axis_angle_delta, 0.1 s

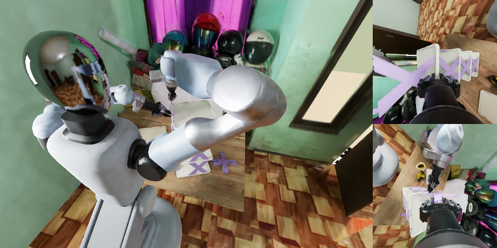R 411 -104 677, 52 28 -81, 73 36 59, 32. L 447 -84 522, 37 -72 -58, -27 52 -81, 17. Camera -278 -390 1134, 72 21 -66, 28 -96 0

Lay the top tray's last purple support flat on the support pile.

right position: 0.2 0.1 2.3; rotation: 0.42 -0.91 -0.06 0.5; gripper: 0.0
left position: 0.1 0.1 0.2; rotation: 0.05 -0.29 0.96 0.3; gripper: 0.0
